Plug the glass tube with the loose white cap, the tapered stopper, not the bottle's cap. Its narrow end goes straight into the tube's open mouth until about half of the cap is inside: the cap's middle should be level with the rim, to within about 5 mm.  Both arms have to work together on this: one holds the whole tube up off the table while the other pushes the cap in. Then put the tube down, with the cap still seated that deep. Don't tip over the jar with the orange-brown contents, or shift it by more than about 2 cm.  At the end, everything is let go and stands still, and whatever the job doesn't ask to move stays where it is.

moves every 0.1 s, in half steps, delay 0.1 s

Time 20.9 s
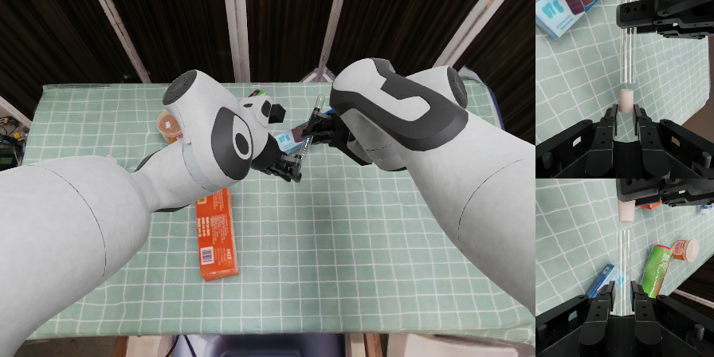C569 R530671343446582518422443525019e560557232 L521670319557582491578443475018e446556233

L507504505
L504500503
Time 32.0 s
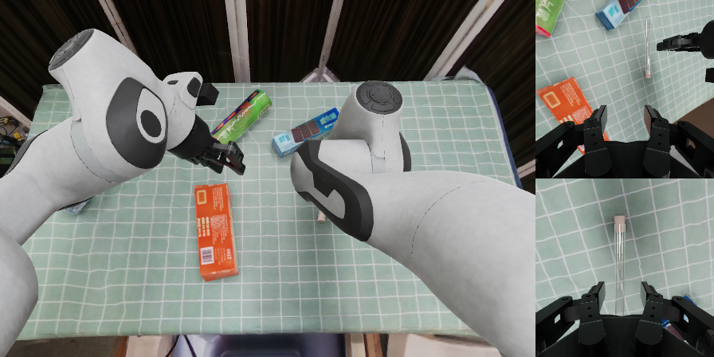C569 R546687326500600503402499521044e553556229 L488651315547588493585453475046e445548209

R506484477
R504484482
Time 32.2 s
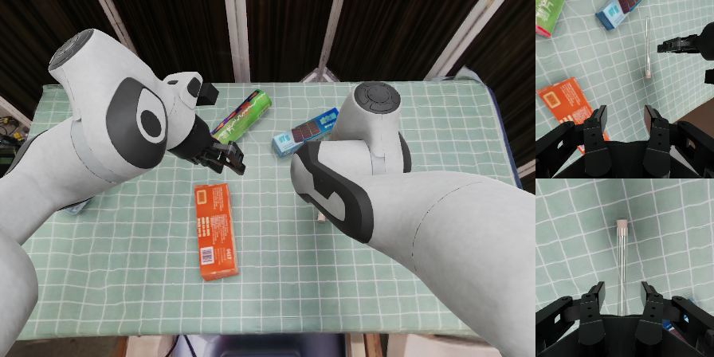C569 R546687325501600501402501522044e553556228 L488651315547588493585453475046e445548209

R501486488
R501490493
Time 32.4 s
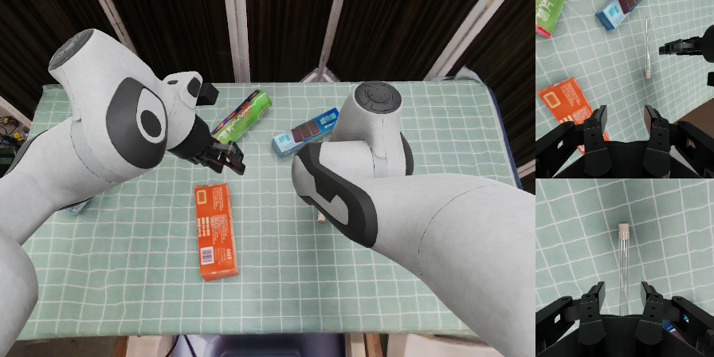C569 R546686323501600500402501522044e554556227 L488651315547588493585453475046e445548209

hold
hold
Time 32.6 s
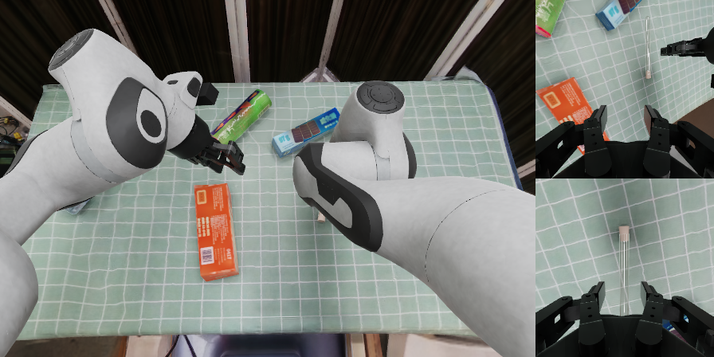C569 R546685322501600500402501522044e554555226 L488651315547588493585453475046e445548209

R499504503
R500504504
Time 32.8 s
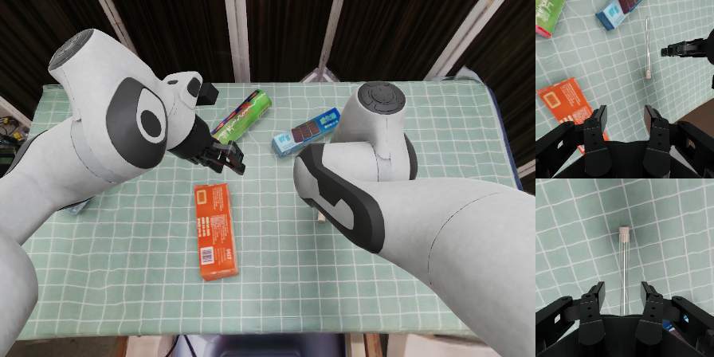C569 R547685322501600500402501522044e554555226 L488651315547588493585453475046e445548209

R500504504
R500504504
R500504504
R500504504
R500504504
R500504504
R500504504
R500504504
R499502507
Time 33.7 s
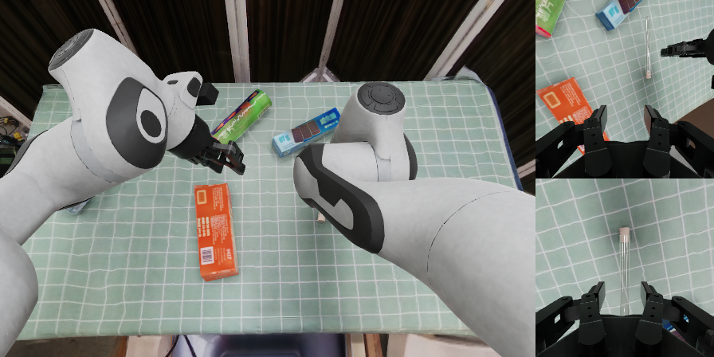C569 R547685322501600500402501522044e554555226 L488651315547588493585453475046e445548209

R499500507
R499500507
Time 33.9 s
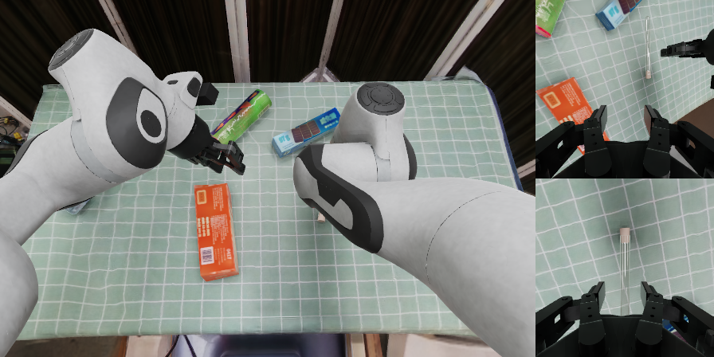C569 R547685322501600500402501522044e554555226 L488651315547588493585453475046e445548209

R498500505
hold
